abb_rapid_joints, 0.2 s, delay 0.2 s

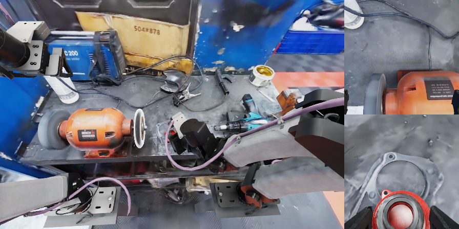R joints 52 85 13 34 13 10, 223 -35 42, 64 47 -61, 59 -81 0, 48. L joints 12 74 90 -79 6 11, 271 300 303, 45 -1 -90, -2 -100 1, 90. Camera -50 0 563, 57 -5 -82, -4 -100 3
T_ROB_R: MoveAbsJ [51.8,85.4,12.6,34.2,12.6,10.1], vmax, fine, tool0;
T_ROB_R: g_MoveTo 47.7;
T_ROB_L: MoveAbsJ [12.0,74.1,89.5,-79.5,6.1,11.4], vmax, fine, tool0;
T_ROB_L: g_MoveTo 89.6;

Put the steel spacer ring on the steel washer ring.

T_ROB_R: MoveAbsJ [52.0,79.6,13.9,26.5,12.5,9.7], vmax, fine, tool0;
T_ROB_R: g_MoveTo 48.0;
